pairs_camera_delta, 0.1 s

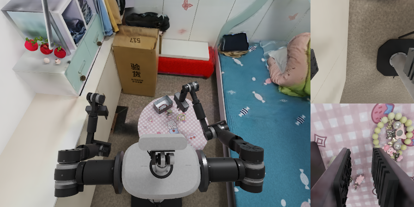R 194 41 1394, -3 49 87, 48 77 -42, 19. L -425 110 1336, -2 54 84, 100 0 2, 80. Camera 1293, 1 -52 -85

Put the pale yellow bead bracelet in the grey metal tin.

R: position x=+19 y=+25 z=+21 rotation rx=-1.4 ry=+1.6 rz=+0.7 grip=-1 | L: position x=+0 y=-2 z=-1 rotation rx=+0.0 ry=+0.1 rz=+0.0
